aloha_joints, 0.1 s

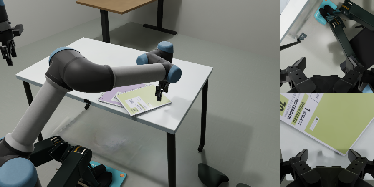R joints -196 -45 60 -105 -90 -114, 786 -334 74, 0 0 -100, 99 14 0, 85. L joints -204 -116 109 -83 -91 19, 330 249 303, -1 -2 -100, -67 -74 2, 85. Camera -187 -901 877, 66 49 -58, 59 -81 0
[-3.556, -2.020, 1.900, -1.449, -1.588, 0.326, 1.00, -3.418, -0.786, 1.046, -1.830, -1.572, -1.988, 1.00]

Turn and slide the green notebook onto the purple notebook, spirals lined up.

[-3.556, -2.020, 1.900, -1.449, -1.588, 0.326, 1.00, -3.447, -0.883, 1.229, -1.917, -1.572, -1.672, 1.00]
